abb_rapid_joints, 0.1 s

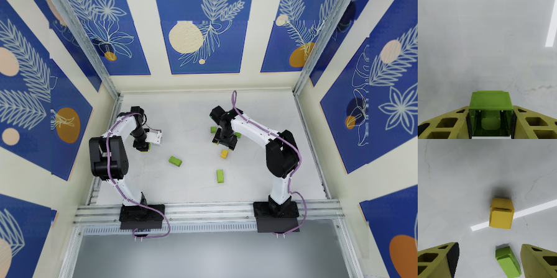R joints 37 108 88 -65 -2 61, 296 -79 103, 4 7 -100, -41 -91 -8, 54. L joints 2 103 72 -58 0 94, 327 320 67, 2 0 -100, -100 2 -2, 31. Camera -167 -5 965, 51 0 -86, -2 -100 -1
T_ROB_R: MoveAbsJ [37.2,108.1,87.7,-65.0,-1.7,61.0], vmax, fine, tool0;
T_ROB_R: g_MoveTo 53.5;
T_ROB_L: MoveAbsJ [2.2,103.0,72.3,-58.0,0.2,93.7], vmax, fine, tool0;
T_ROB_L: g_MoveTo 30.8;

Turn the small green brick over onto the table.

T_ROB_R: MoveAbsJ [37.7,110.3,87.7,-67.7,-0.1,61.9], vmax, fine, tool0;
T_ROB_R: g_MoveTo 53.7;
T_ROB_L: MoveAbsJ [2.8,104.0,72.2,-58.1,0.3,93.9], vmax, fine, tool0;
T_ROB_L: g_MoveTo 0.0;
